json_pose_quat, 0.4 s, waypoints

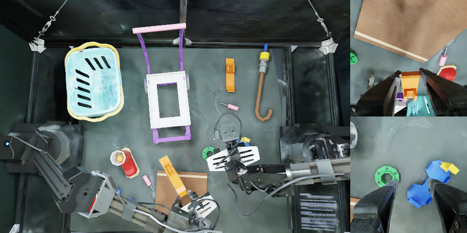R 7 -158 106, 36 -1 -93, 23 -97 10, 43. L -150 -15 109, 28 17 -94, -51 86 0, 25. Camera 3 7 866, 15 2 -99, 1 -100 -1
{"right": {"position": [0.007, -0.158, 0.106], "rotation": [0.026, 0.975, 0.125, 0.184], "gripper": 0.043}, "left": {"position": [-0.150, -0.015, 0.109], "rotation": [0.162, -0.262, 0.950, 0.046], "gripper": 0.025}}

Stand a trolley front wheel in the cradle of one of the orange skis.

{"right": {"position": [0.004, -0.133, 0.119], "rotation": [-0.047, 0.988, -0.090, 0.113], "gripper": 0.042}, "left": {"gripper": 0.000}}
